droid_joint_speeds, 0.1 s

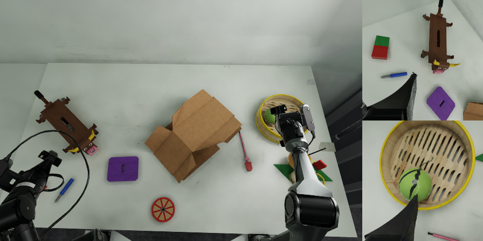R joints -5 104 -81 -21 52 84, 421 -395 134, 32 -31 -90, -94 -24 -26, 97. L joints 27 48 -63 1 66 -31, 203 398 300, 60 32 -74, 73 -60 33, 100. Camera 62 -21 943, 42 2 -91, 2 -100 -2

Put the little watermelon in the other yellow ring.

[-0.01, 0.20, -0.27, 0.15, 0.03, -0.13, 0.02, 0.00, 0.00, 0.00, 0.00, 0.00, 0.00, 0.00]
